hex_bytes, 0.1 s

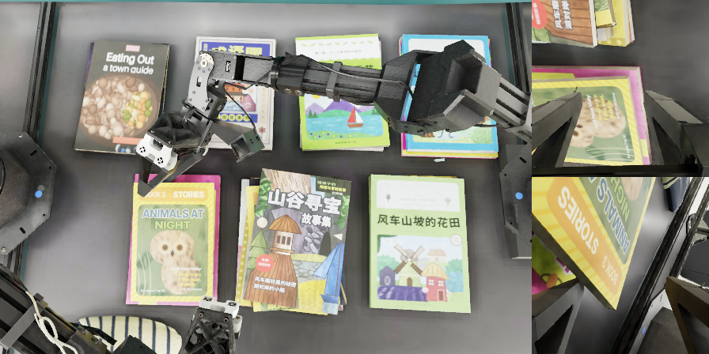R -182 736 182, -46 52 -72, -27 -86 -44, 57. L -70 694 -35, 11 89 43, -17 45 -88, 43. Camera 809, -2 97 25, 100 2 0

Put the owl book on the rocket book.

7B47C978E8077FE7FB01784280181C87181882C4AB
